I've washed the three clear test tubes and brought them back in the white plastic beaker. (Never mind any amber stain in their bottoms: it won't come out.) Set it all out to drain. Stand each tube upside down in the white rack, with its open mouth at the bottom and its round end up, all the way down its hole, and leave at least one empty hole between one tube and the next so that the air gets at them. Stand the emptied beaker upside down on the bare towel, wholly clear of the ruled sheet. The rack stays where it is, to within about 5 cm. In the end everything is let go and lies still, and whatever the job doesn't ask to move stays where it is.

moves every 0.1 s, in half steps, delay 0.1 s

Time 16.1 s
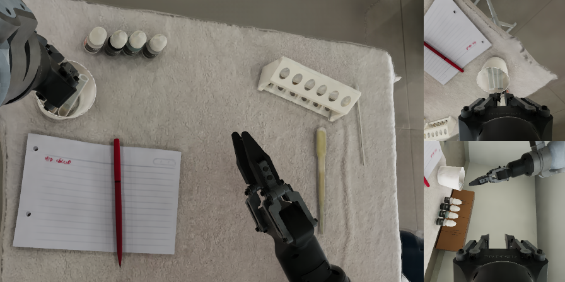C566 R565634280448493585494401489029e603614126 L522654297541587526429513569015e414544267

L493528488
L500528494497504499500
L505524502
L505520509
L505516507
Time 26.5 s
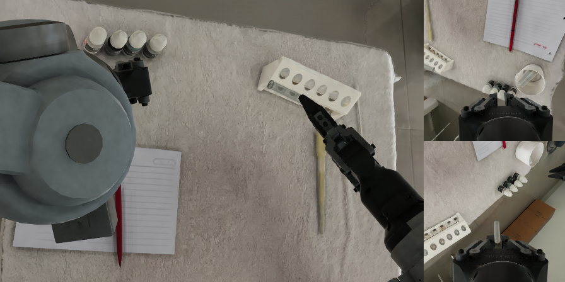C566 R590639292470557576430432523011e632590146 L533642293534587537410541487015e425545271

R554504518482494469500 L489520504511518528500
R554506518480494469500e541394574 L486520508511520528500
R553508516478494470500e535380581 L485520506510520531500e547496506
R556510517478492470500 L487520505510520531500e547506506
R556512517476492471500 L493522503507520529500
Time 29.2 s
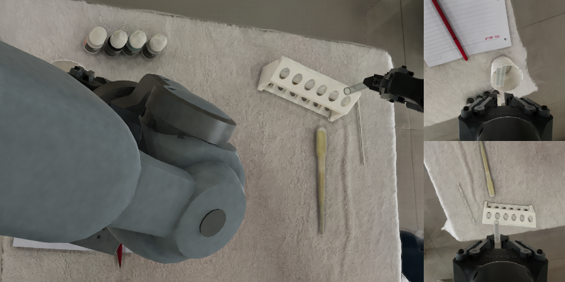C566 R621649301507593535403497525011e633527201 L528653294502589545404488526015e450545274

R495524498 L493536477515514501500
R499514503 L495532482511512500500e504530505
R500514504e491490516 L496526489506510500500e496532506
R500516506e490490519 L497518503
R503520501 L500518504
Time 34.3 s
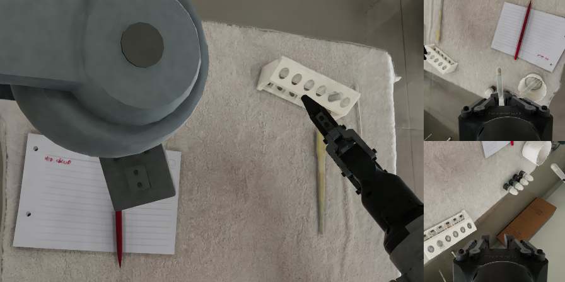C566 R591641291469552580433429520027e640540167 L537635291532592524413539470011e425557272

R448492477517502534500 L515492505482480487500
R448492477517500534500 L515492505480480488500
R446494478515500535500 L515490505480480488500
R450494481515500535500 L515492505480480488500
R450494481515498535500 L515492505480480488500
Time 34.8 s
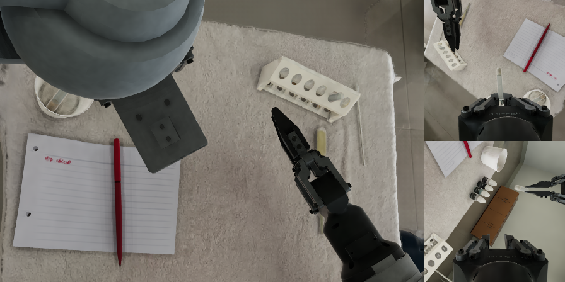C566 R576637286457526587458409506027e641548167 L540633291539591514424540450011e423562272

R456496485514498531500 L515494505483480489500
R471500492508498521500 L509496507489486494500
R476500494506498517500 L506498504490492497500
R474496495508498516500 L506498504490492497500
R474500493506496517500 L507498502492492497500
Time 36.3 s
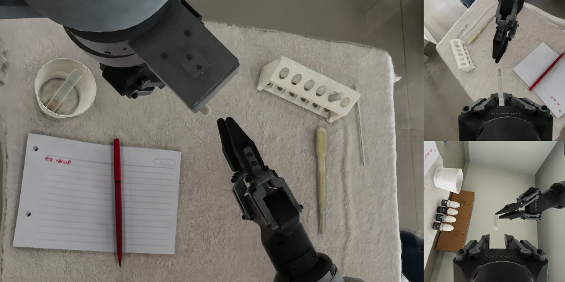C566 R560634283448493585494401489027e642574166 L545632291546589504439535429011e423567272

hold
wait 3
R484502508503500503500
R470504518504500505500
R468504523505502507500
R473500525505502507500
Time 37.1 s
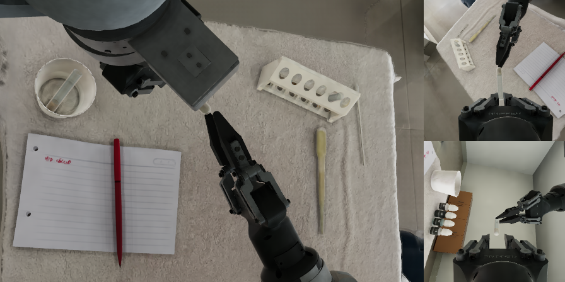C566 R555635286448490585497401487027e641580166 L545632291546589504440535428011e423567272

R482498520
R488496513
R494498507502500499480 Le500486500
R499498503503500501480 Le500486500
R503498501501500502486
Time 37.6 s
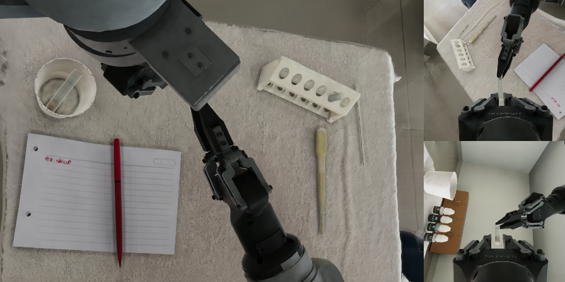C566 R552635289449488585499401485016e639587167 L545632291546589504440535428011e423566272

hold
hold
hold
R503500501500500500504 L500500500500500500514
L500500500498500501514
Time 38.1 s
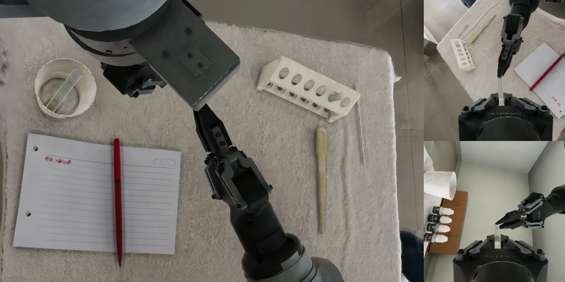C566 R552635289449488585499401485011e639587167 L545631291546589504440535428012e423565272

L500500500497500499511
hold
hold
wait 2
R510500492 L489490504
R521502483 L476482511
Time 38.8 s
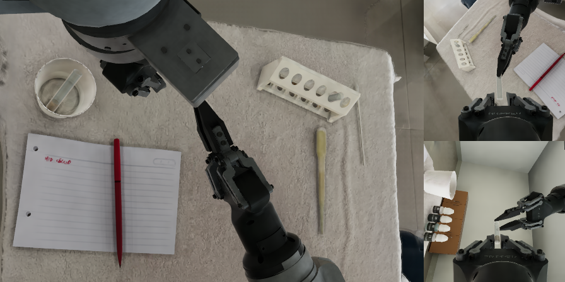C566 R553634289449487585499401485011e639586167 L544631292546589503440534428024e423565272

R526506484495502491500 L478490510507508502500
R526508490492504484500 L488502502512514504500
R529502497488506475500 L487516494515522507500
R537504503483508468500 L481520496521528509500
R541500506483506468500 L478522500521530511500
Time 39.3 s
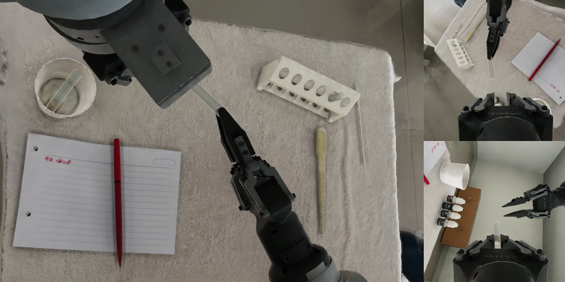C566 R561637287451501587485401493011e642573166 L540631294545589507431539439024e420562271

R540498510485504467500 L480522499521532511500
R540498515485502465500 L480522499519532510490
R540498515483502466500 L480522497519530510490
R538498515483500466500 L479522502520530512493
R538498515483500468500 L482522498520532512500
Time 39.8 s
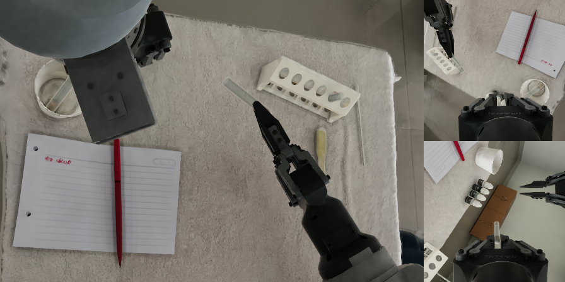C566 R573639289459530586455411510011e642553167 L536636294539591512414541469015e419559271

R539496519483498468500 L483522500520532512500
R539498519483498466500 L484522498520532512500
R540496521483496466500 L484522498518530513500
R538498520482496469500 L484522498518532513500
R543498524482496469500e504516505 L485522499518532513500
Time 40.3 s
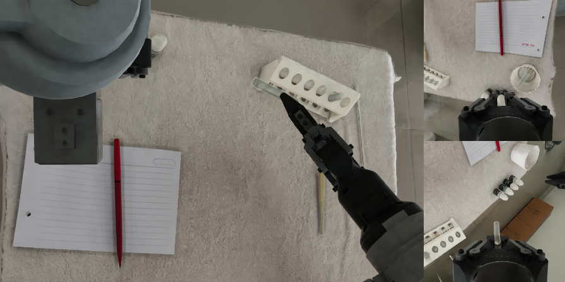C566 R585640292471556578431431523011e641548166 L532642295534592518406534501015e420555271

R540498525482494470500e507546508 L484524498516532515500
R542502525480494471500 L486524497516532515500
R542504525481494473500 L486524497516532513500
R541500529481494473500 L484524498515532516500
R538498533482494475500e480658555 L484524498515532516500
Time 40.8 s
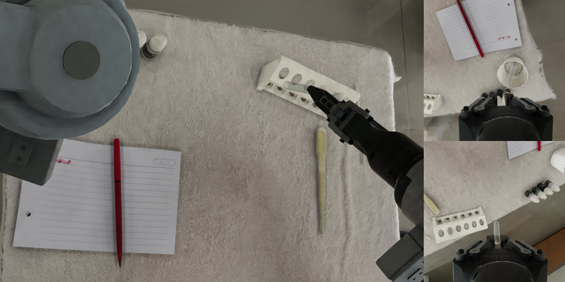C566 R597643295486577562413460530011e642567168 L528647295528593523408520533015e422553271

R534494538483492477500 L489524500515532516500e512506504
R533502530479492480500 L489524498512528515500e512508504
R517502523487494488500 L494518496506518510500
R517504517489496489500e509458541 L497510497505512507500
R521510509487494488500 L500506500504508505500
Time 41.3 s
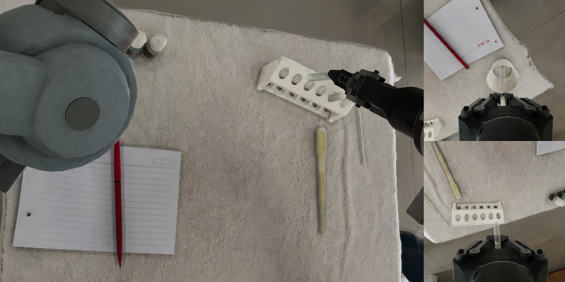C566 R604644301497588548406481528011e639589183 L526652295523593527416505554015e424553272

R525508510489496487500 L498506501503508503500
R520506507491498488500 L498506501503506503500
R513506506492498490500 L497506499501504504500
R510508505493496492500e504456526
R508510505491496493500e502456527
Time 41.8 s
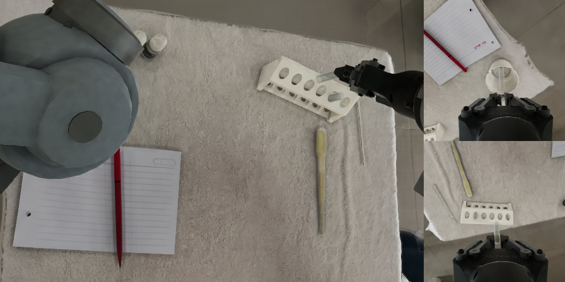C566 R608645303503592540404492526011e641577191 L526653295522594527419502558015e425553272

R512510504491498493500
R508506505493498494500
R503504501
hold
hold
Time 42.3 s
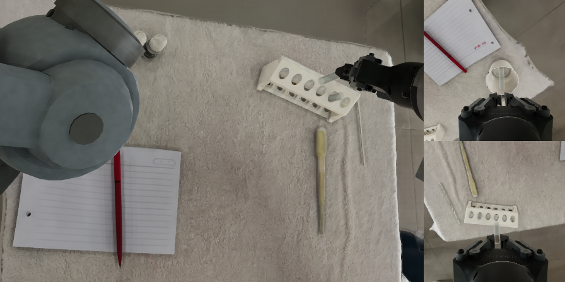C566 R610647303506593535403497525011e641570196 L526654295522594528419502559015e425553272

hold
R496520501 L494516500499500498500
R496536500499500498500 L489530498499498496500
R499538496 L489540494496496495500
R499526498 L498538494496496495500
R501516502 L503530501
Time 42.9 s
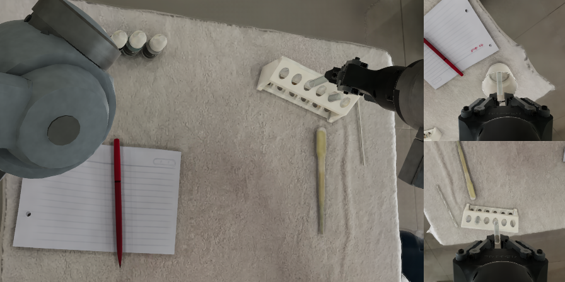C566 R609652303507594535403498525011e641571197 L525659295524593527418504558015e424556272

R501516502e500488506 L503522507
R501520502e500486506 L505514507
R504518500 L505514502
R503524501 L505510502
R500530500 L505506502
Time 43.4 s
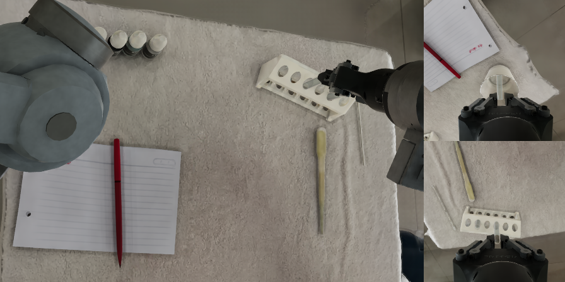C566 R610656304507593535403498525011e641570198 L525663296524593527418505557015e425559272

R500538496 L505502502500500500492
R501534497 L502502499500500500492
R501526497 L499490496
R501518497e498488507 L498480494
R500510500e500484506 L498462494
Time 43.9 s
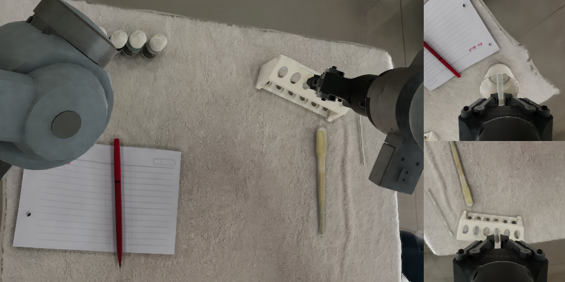C566 R609663303507594535403498525011e640571199 L525663297524593527418504557011e425559273

L500454496499500498504
L503458497e485490495
L502468495e488496496
L502474495499502498490
L501478497
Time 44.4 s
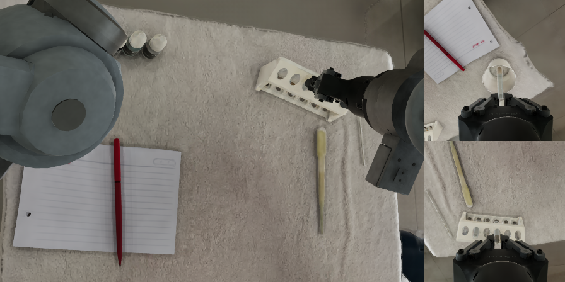C566 R610664303507594534403498525011e640569200 L525654296524593527418504557011e423555272

Re500482504 L501480497499500498504
Re500480506 L502484495
L501486497
L501486497
L501484497
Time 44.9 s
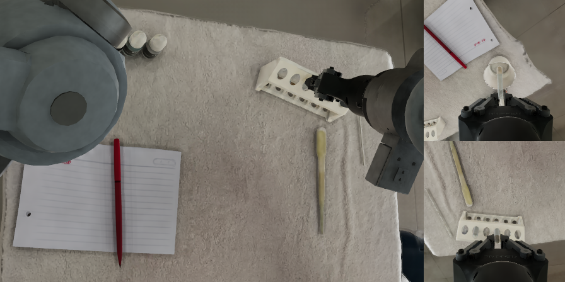C566 R610664304507594535403498525011e640567200 L525650296524593527418505557011e422553271

L501488497
L501494497
Re500486504
Re499488503 L501498497
hold
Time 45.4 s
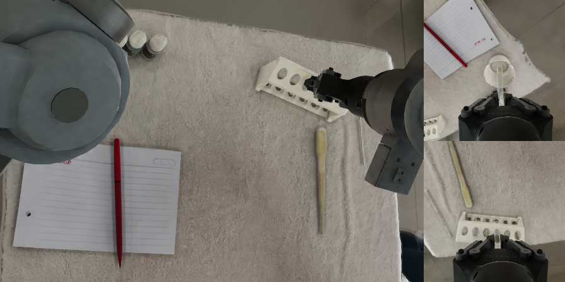C566 R610664304507594534403498525011e640566201 L525648296525593527418505557011e421552271

hold
hold
hold
hold
hold
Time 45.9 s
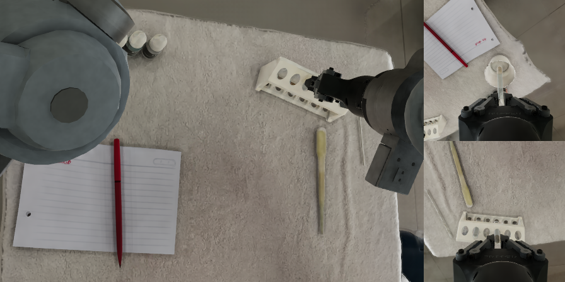C566 R610664303507594534403498525011e640566201 L525648296525593527418505557011e421552271

hold
hold
R500500500500500500514 L502492499497492497500
R502500499500500500509 L502486499493484492500
R502486499500500500506 L505480507492478490500
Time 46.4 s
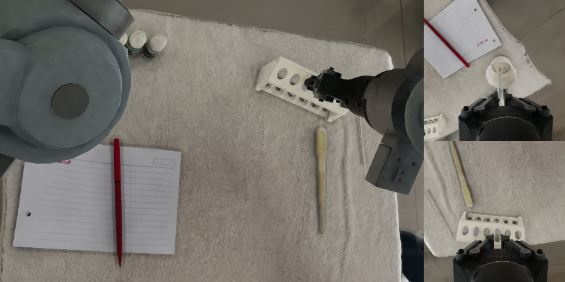C566 R610664304507594534403498525016e640565201 L525647295525593526416508554011e421552271

R502472499 L505482507489476489500
R502450499 L509480507489476489500
R500438500 L506482510489474489500
R487442501514504509509 L510484509489474489500
R475454497524508519509e513490433 L509484512489474489500
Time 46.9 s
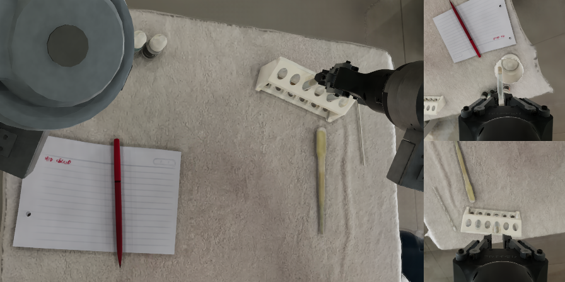C566 R609655304506593536403496525021e641563197 L527642296529593522408521534011e419553270

R469468486526510524506e513494422 L511484511488474490500
R462472485526510524500 L509484512488474490500
R461476483525510527500 L511484513488474490500
R457478482525508527500 L511486511488474490500
R461480481523508527500 L511486513488474492500e501520502
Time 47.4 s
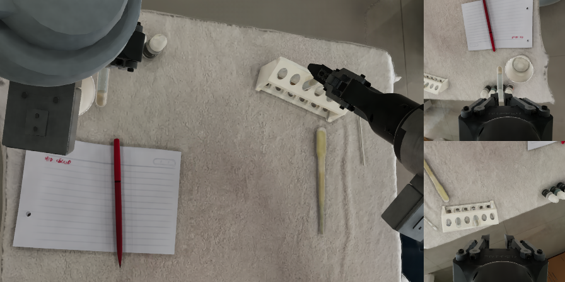C566 R600646303490581558410468530028e643563180 L530638297533592519406532510011e418554270

R455482479521508528500 L511486511486474492500e501520502
R459484482521508528500 L512486510486474491500
R456484480522506530500 L513486512486474491500
R458486480520504531500 L513488512486476492500
R458488480518504531500 L513488512486476492500
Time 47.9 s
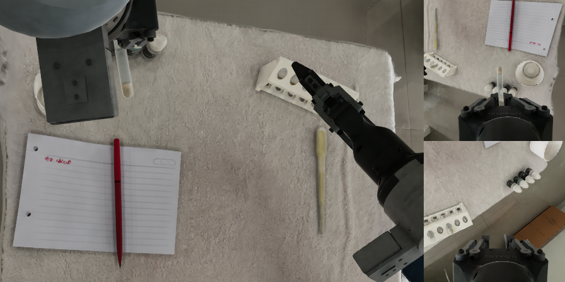C566 R588640300475561575425439525028e643562166 L532634299537592515409539484011e418558270

R457488482518504531500 L514488509486474491500
R457488482517504532500 L514488509485474493500
R457490482517502532500 L515488511485476493500
R457490482517500532500 L516486513485476493500
R455492483515498533500 L513488512485474493500
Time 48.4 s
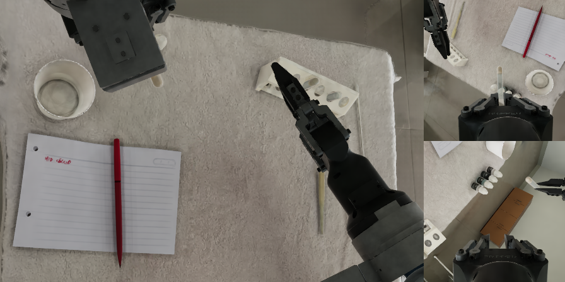C566 R576634298462536585447416513028e642562162 L536631301541591511418541459011e420560271

R456490487515498533500 L515488511485474493500
R457492489515498533500 L514490509485476493500
R460496490514496531500 L512490510485478495500
R473504491507496519500 L507494508490486497500
R481506495506498515500 L507496508492488497500
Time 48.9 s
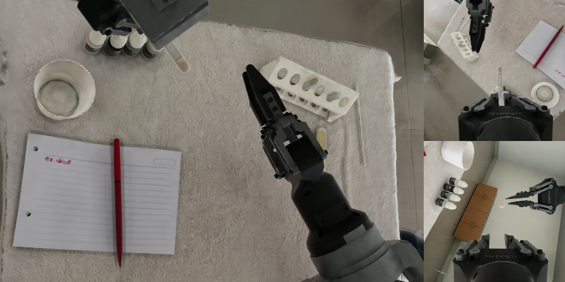C566 R564630296453511588474404498028e643563170 L539628303544590507431539439011e421562272

R480496497506498517500 L507498506492488497500
R477502496506496515500 L507498506493490498500
R482500498504498511500 L506498504495492498500
R487504499504498509500 L505498502495494498500
R487500499504498509500e500518511 L503500503496494500500
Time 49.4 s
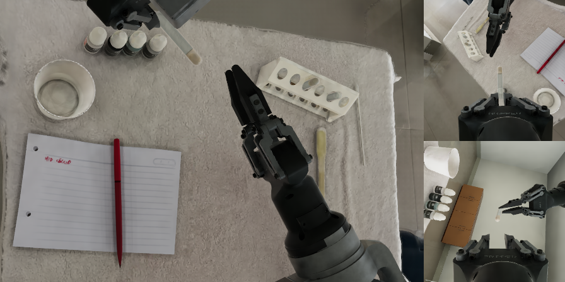C566 R559628295451500587486401492028e643566177 L540626304545589506437537432011e422563272

R490504502503498507500e500520511 L503498507496492500500
R488500502504498509500 L505498502495492498500
R488500502504498509500 L505500502495492498500
R494502500 L503502503
L501502504
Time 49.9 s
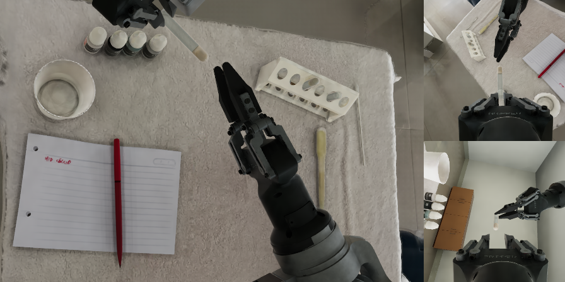C566 R556628296449493586494401488028e643570181 L541626304546589505441534427011e423564272

hold
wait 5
R486500509
R474502521501498502500
R466500524503498503500
R470500522503498503500
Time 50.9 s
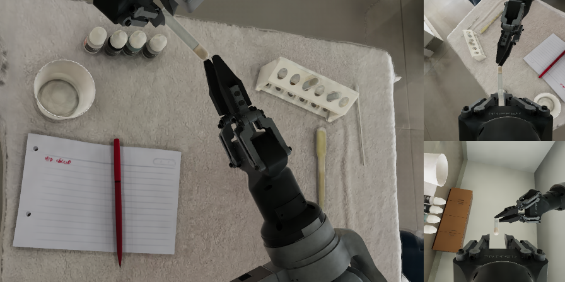C566 R553628298449492586495401488028e642572184 L541626304546589505442534426011e423564272

R478502515
R487500511
R496500506500500500480
R496500501500500500480 Le500490500
R500500500500500500486 Le500490500
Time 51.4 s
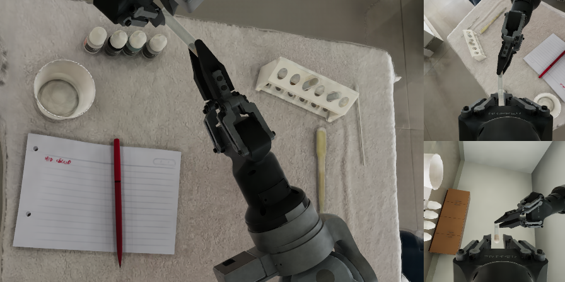C566 R549628301448490585497401487011e642575189 L541626304547588505442534426011e423564272

hold
L498500501501502502490
L498500501501502502504
R500500500500500500504 L498500501500500500514
L498500501500500500514
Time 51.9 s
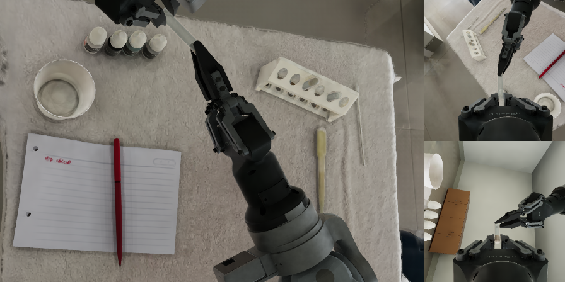C566 R549628301448490585497401487011e642575189 L541626304546589505441534427013e423563272

L500500500500500500511
hold
hold
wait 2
R510502492 L488492507
R521502483 L476482511
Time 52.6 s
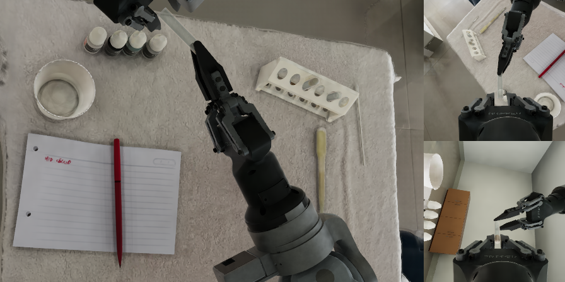C566 R549628301448490585497401487011e642574188 L541626304546589505441534427024e423563272

R526504484496502491500 L469498503496494500540
R523506487492504484500 L475518490491488499540
R528500494489506476500 L469544475485482499540
R533502498487506471500 L463552471480480497536
R523494500493504481500 L475536480487486499525
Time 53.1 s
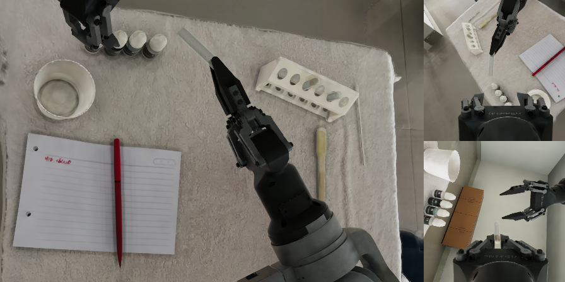C566 R557631298451504587482402495011e643569180 L533630303546589502449528419071e417565270

R520492503493504481500 L476534481487486499513
R529504502487504473500 L471542475482482498500
R523494504494502483500 L472540483487484501500e474510488
R521494505493502481500 L476536481487486501500e479506489
R528506506485502472500 L470544477483482500500
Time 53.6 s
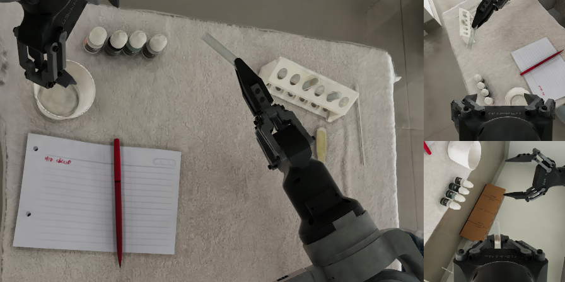C566 R564633299456521587464407504011e643564171 L527639299547588498462518409090e409571266

R522494507493500481500 L470542484485484501500
R520494507493500481500 L476542481485486501500
R530508506486500473500 L477548479483482500500
R521492509493500481500 L477542485487486501500e481504490
R523496510491498482500 L488528490491490499500e490490495
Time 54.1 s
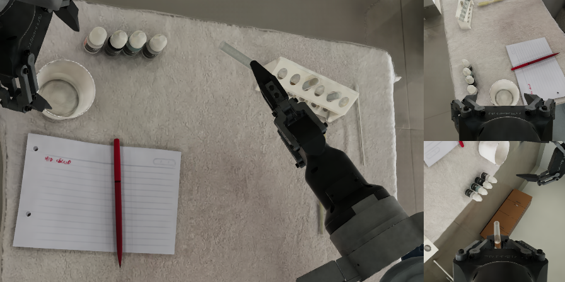C566 R572634300464540584445418515011e643562167 L519652293548587492477503403090e404577263

R531508508483498472500 L490524495492490501500
R541502517483498468500 L490524495494492502500
R534500517484496470500 L496512500
R537504518482494469500 Le502476506
R534504517482494469500 Le503468507
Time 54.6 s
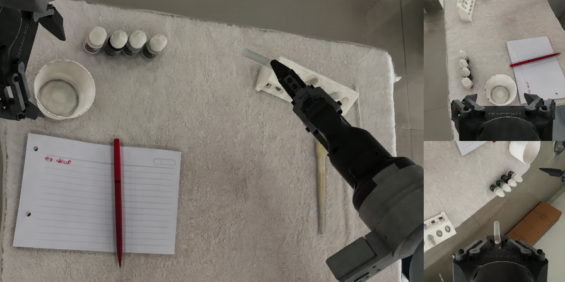C566 R580638301474561574427437526011e643563170 L518655293548587491482500402090e403576262

R535504519482494470500
R534508517481492473500
R537508518479492472500
R538510520479492472500e496520563 Le505466507
R534510521477490474500e493522565 Le505460509
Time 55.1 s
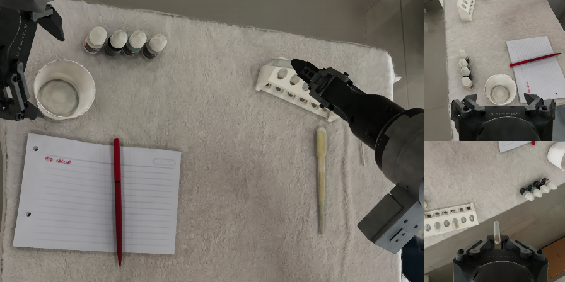C566 R590641303488580559411465530011e643564183 L518655293548587491482500402090e403573263

R529516515479492478500
R520508514488496485500
R515508511489496489500
R515510507487496488500 Le507462508
R514510508487496488500 Le509458507
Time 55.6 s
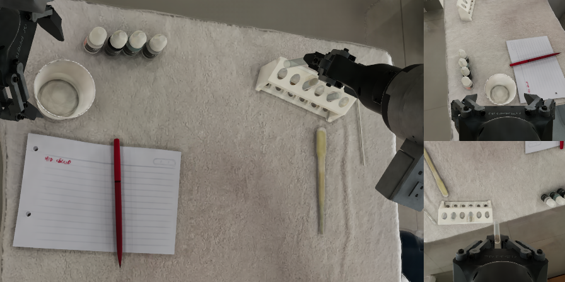C566 R596644305499589545405484528011e641567195 L518655293548587491482500402090e404569264

R511508506490496491500 L497500503
R510506505493496494500
R508508503493496494500
R505512502491496493500e494486528 Le508464505
R503514503490496491500e491484531 Le511458506
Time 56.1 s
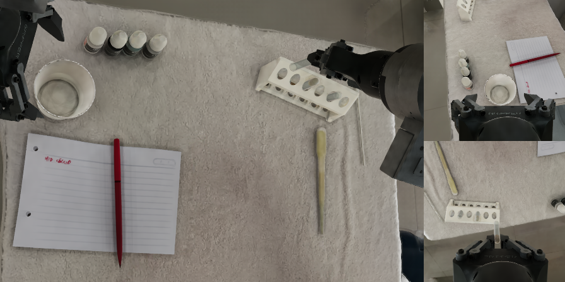C566 R599646306504592538403494525011e640566201 L518655293548587491482500402090e404565264

R506506504495498493500 L497500503
hold
hold
hold
hold
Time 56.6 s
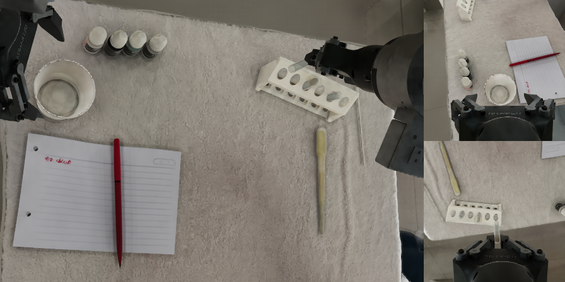C566 R599648307506593535403497524011e639565205 L518655293548587491482500402090e406561265

hold
hold
hold
hold
R499514498 L507506497
R499530498497500499500 L516512496
